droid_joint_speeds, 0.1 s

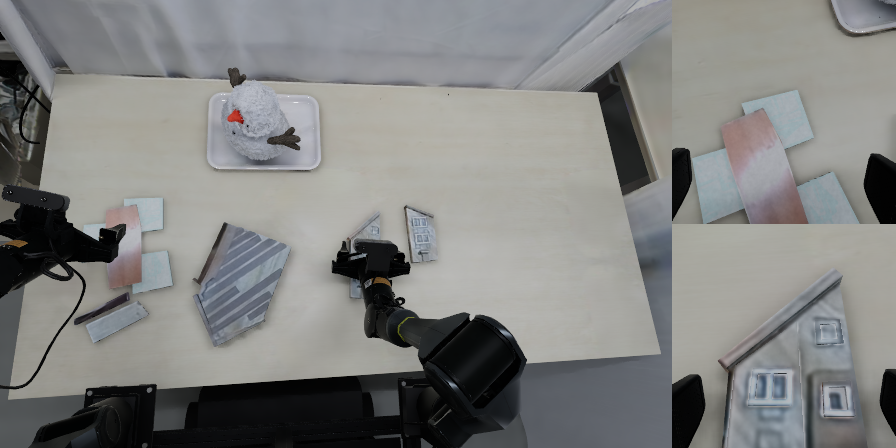R joints 38 112 -25 47 -40 -10, 323 -181 32, 72 -2 -69, -2 -100 1, 93. L joints 14 77 -45 -31 35 50, 326 326 193, 56 -13 -82, -23 -97 0, 96. Camera 154 -1 871, 25 -13 -96, -1 -99 13

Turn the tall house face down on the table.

[-0.02, 0.10, -0.03, -0.07, -0.04, 0.05, 0.07, 0.00, 0.00, 0.00, 0.00, 0.00, 0.00, 0.03]
